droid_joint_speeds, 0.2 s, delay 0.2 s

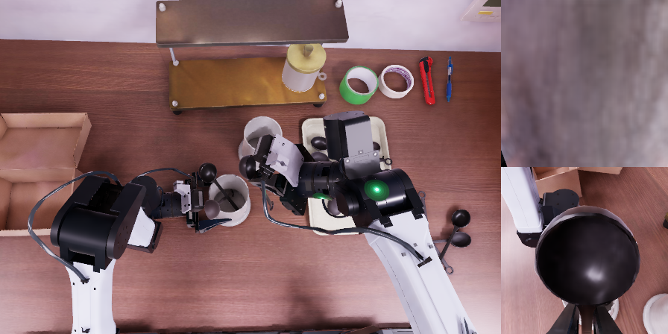R joints 14 86 76 -49 -46 -42, 311 -43 262, 17 79 -59, 95 -29 -11, 12. L joints -13 138 38 89 73 11, 314 17 51, 8 -100 -4, -100 -8 0, 84. Camera 150 2 864, 29 -5 -96, -1 -100 5

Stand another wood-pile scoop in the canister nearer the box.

[0.15, 0.20, 0.17, 0.15, -0.20, -0.11, 1.00, 0.00, 0.00, 0.00, 0.00, 0.00, 0.00, 0.25]
